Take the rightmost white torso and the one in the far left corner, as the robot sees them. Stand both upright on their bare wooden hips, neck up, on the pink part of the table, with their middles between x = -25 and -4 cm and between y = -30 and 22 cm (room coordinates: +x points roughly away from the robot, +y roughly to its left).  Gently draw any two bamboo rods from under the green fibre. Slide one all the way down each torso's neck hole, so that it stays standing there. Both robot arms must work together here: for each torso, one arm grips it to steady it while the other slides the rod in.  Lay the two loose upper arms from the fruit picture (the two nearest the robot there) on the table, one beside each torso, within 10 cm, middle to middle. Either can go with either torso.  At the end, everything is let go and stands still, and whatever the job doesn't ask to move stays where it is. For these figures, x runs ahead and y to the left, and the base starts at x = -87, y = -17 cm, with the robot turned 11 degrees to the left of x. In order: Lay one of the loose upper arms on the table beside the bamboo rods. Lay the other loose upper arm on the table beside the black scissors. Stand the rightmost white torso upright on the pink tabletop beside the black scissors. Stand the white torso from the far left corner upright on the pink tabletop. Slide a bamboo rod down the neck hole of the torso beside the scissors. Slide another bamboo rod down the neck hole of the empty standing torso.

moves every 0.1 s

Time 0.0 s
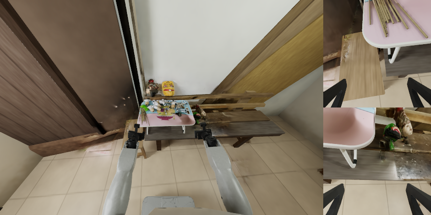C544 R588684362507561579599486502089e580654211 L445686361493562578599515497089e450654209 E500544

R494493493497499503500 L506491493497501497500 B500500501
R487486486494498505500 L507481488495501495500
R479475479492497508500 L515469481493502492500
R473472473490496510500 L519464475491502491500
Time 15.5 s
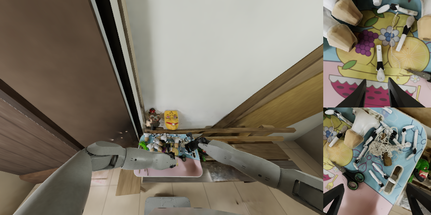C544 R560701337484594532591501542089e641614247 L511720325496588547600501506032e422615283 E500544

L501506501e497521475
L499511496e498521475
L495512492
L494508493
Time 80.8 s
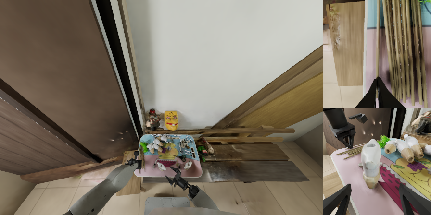C544 R510725293421516559560500580069e594649186 L442740309494597525600506501003e397636212 E500544

L503498498
L502498499
L503498499499501499504
L502496499
L501494499
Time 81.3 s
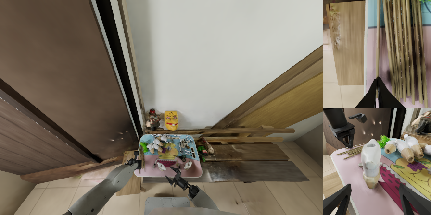C544 R510725293421516559560500580069e594649186 L442740308494597525600506501003e397636212 E500544

L501495494499500499500
L501496491
L501498480498500498500
L501499471498500498500e485488488
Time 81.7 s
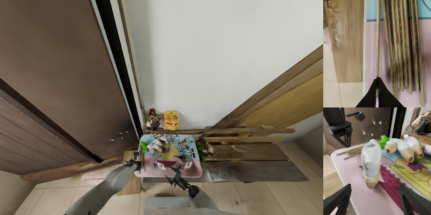C544 R510725293421516559560500580069e594649186 L443738305496597524600503501003e395634209 E500544

L500498464498501498500e482485484
L497496464499501498500
L500497461498500497500
L502498463498500497500
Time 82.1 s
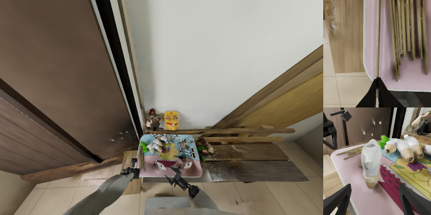C544 R510725293421516559560500580069e594649186 L442737291499598522600501501003e389629203 E500544

L501497474
L500497480
L500497484
L501497486
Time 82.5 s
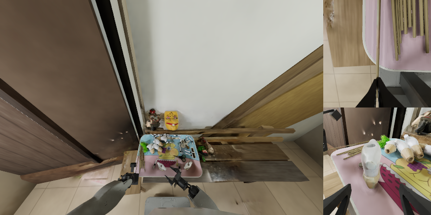C544 R510725293421516559560500580069e594649186 L443737283500598522600500501003e386626198 E500544

L501499487500501499500
L501499490
L500499492
L501498493
